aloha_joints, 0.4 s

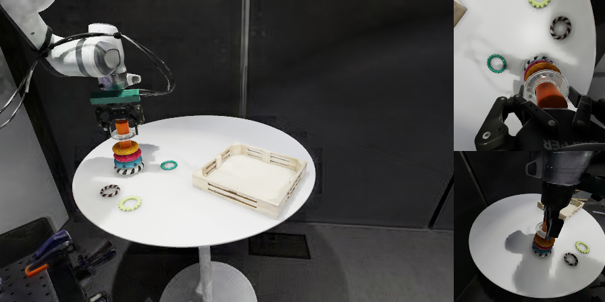R joints 17 24 19 -116 -9 138 -19, 488 349 137, -1 0 -100, -88 48 1, 82. Camera 189 -478 520, 61 63 -48, 72 -69 0
[0.299, 0.417, 0.332, -2.019, -0.160, 2.414, -0.334, 0.94]

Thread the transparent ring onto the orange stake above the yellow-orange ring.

[0.301, 0.408, 0.329, -2.030, -0.166, 2.419, -0.330, 0.53]
